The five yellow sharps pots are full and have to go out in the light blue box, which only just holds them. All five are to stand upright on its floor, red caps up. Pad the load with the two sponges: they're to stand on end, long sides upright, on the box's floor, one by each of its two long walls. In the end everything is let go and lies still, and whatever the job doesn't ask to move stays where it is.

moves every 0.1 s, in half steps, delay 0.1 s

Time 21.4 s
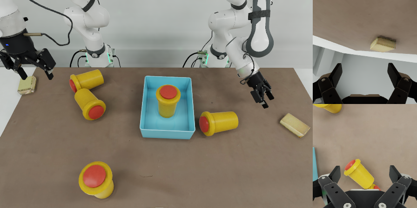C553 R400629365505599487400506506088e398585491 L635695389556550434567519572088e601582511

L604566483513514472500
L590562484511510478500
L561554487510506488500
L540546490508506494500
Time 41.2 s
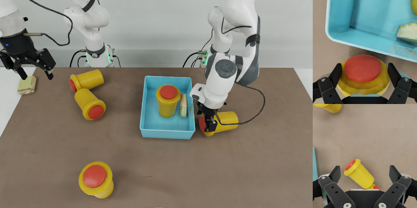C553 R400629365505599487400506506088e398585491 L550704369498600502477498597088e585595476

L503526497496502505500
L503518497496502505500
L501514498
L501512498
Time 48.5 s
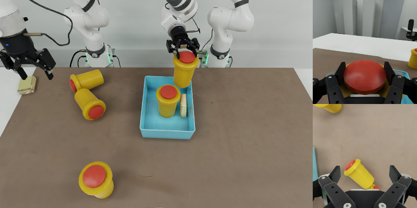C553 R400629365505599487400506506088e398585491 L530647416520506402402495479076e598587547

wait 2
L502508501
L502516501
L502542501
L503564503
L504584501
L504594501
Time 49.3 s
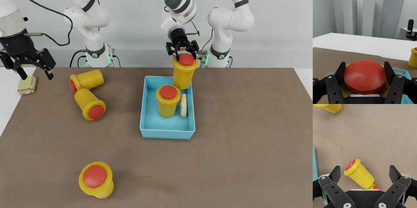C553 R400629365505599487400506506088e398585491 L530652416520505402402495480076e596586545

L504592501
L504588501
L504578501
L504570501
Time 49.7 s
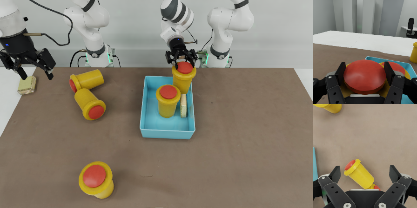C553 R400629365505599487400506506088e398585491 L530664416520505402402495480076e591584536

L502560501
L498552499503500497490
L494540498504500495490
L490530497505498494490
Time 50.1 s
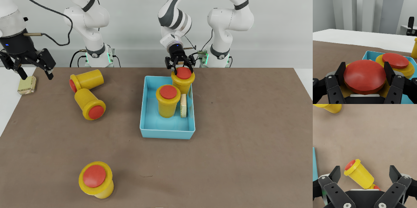C553 R400629365505599487400506506088e398585491 L530673416520506402402496480076e588583527

L490520497504498495490
L493514496
L497510497
L501508498
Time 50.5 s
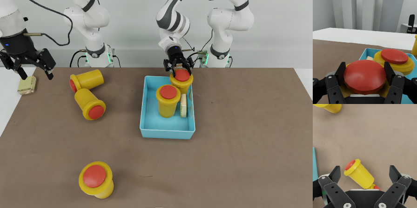C553 R400629365505599487400506506088e398585491 L528675416520507402402497480076e586583522

L502504501
hold
hold
hold
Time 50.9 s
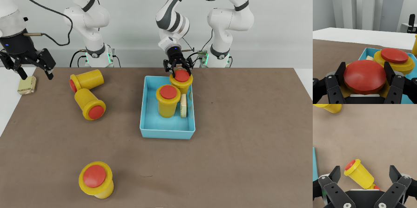C553 R400629365505599487400506506088e398585491 L528676416520507402402497480076e586583521

hold
hold
hold
hold
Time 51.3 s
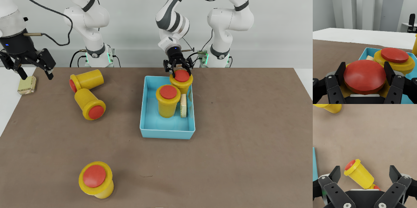C553 R400629365505599487400506506088e398585491 L528676416520507402402498480076e586583521

hold
hold
L502500501500500500514
L502500501500500500512
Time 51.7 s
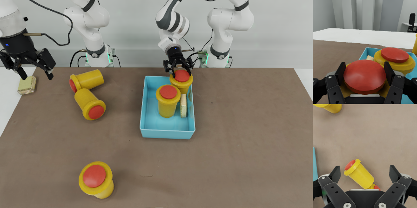C553 R400629365505599487400506506088e398585491 L528676416520507402402498480076e586583521

L502500501500500500512
L502500501500500500508
hold
hold
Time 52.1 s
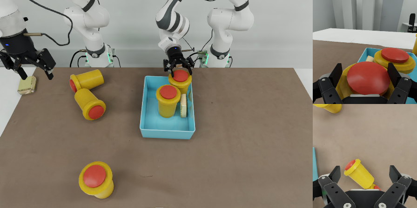C553 R400629365505599487400506506088e398585491 L528676416520507402402498480088e586583521

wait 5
R493508505 L502492501
R487514510503500500500 L502480501
R465536525509498502500 L502454501504500501500
R446556541513496503500 L503426500507502504500
R421584561523492507500 L515390497517504511500
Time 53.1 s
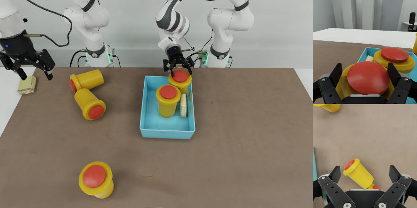C553 R398631366505599488400506506088e398585491 L528675415520509402402500480088e587583523

R401602579532490509500 L527360499520508517500
R391610591539488510500 L551348499527512523500
R388614594543486511500 L572350501531514529500
R388614591548484512500 L599384501536516531500
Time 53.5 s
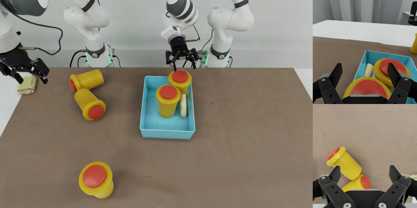C553 R384645375502600504400502503088e396585490 L531660411517524404402497482088e596585540

R389616587551484512500 L611420500540518534500
R390616585555484510500 L609458499541518535500
R390616582556484508500 L602480498542518534500
R389614584557484507500 L592496497541518532500
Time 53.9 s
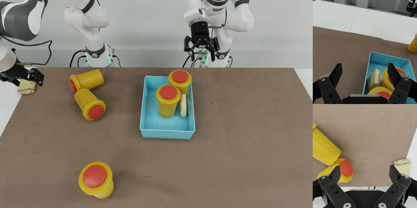C553 R368662388496596529400497497088e393588485 L548646407506545411402486486088e613590553

R387610583557484507500 L582504496540518534500
R389608581557484504500 L582510496541520535500
R389606581557484504500 L582512496541520535500
R387604580553486503500 L590516493543522539500
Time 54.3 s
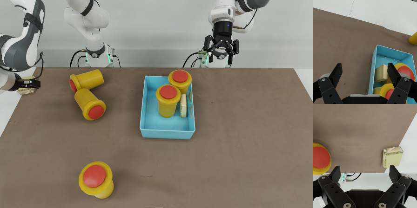C553 R352679401491583554401496489088e390594474 L564647403493564423404476489088e628593551

R387604577551488502500 L598518489546522539500
R394596572546490502500 L605522485549524542500
R399588569540490500500 L611526481550524543500
R415570556531492500500 L605528479546522542500
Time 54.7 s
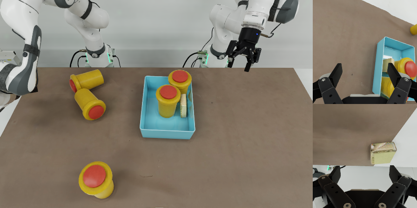C553 R336696413486568572401497484088e385602464 L583652399475577442408463489088e646599544

R427556545524492500500 L599528477540520539500
R446536530517492499500 L581522480531516534500
R459524517510494498500 L565518479525514529500
R471510507506494500500 L539510486516510521500
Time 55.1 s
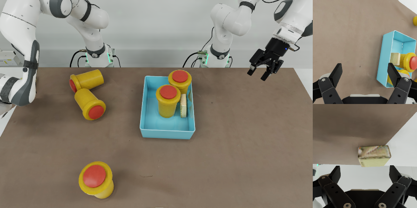C553 R327705420486559580402499483088e382608459 L601658395459582461414451487088e657605537

R479502500503494500500 L522502490511508518500
R481498497501494498500 L501496496507506514500
R484500497501494498500 L493492499504506511500
R484500497501494498500 L489492501504504511500
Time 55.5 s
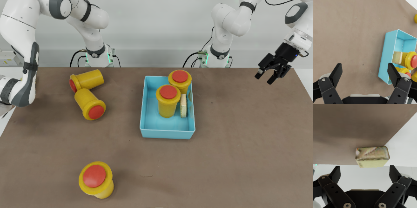C553 R326706421485558580402499482088e382609459 L607660394455583466415448487088e660607533

R483500499501494498500 L486492501501504511500
R486500498 L489492501501504511500
R490500499 L489492501501504511500
R494502500 L490492499502502510500
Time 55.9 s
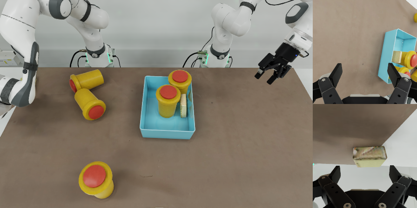C553 R325706421484558580402500480088e381609459 L606660394454582467416448487088e660607533

R497502500 L492494501501502508500
L494494500
L497496503
hold
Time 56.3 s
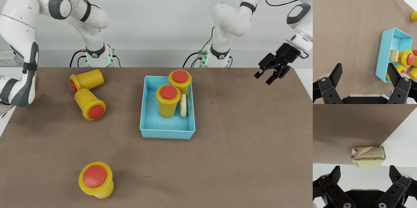C553 R324706421484558580402500480088e381609458 L605660393450581468418445488088e662609532

hold
hold
hold
hold
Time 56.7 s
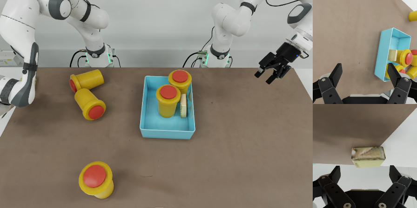C553 R324706421484557580402500480088e381610458 L605659394449580468418444488088e662610532

R499506504
R496512507
R492528519
R488542532
R488546545
R491544553
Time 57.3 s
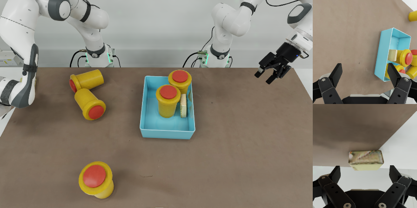C553 R322710422484558580402500480088e380610458 L605659394449580468418444488088e662610532

R497534553
R501524548
R506514539
R508506533
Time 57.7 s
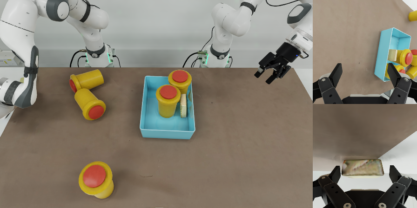C553 R320716427484557581402501479088e379611458 L605659394449580468418444488088e662610532

R512500526
R513494522 L503502500
R513492519 L504502498
R513492519 L504502498
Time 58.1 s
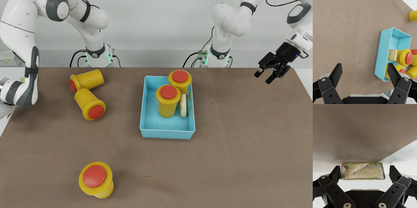C553 R320717429484556581402502479088e379610458 L605659394450580468418444488088e662610532

R513492519 L503502497
R513492519
R511494518
R511496515
